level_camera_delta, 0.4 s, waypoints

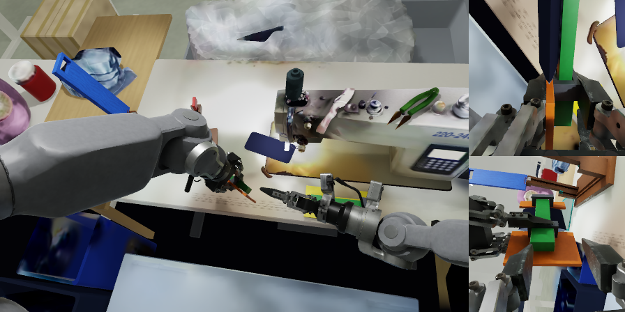R -37 710 261, -90 11 42, 23 94 25, 50. L -110 707 285, 14 98 13, 67 -20 72, 25. Camera 870, -15 88 45, 99 16 0

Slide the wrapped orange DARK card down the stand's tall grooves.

R471467538547505483510 L426424588486451507475
